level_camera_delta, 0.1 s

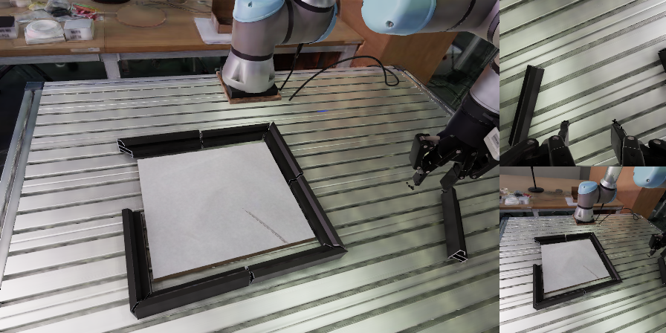R 374 372 357, 0 100 0, -100 0 9, 48. Camera 494, 9 72 69, 99 -13 0

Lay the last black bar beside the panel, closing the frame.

R597495507500526500499
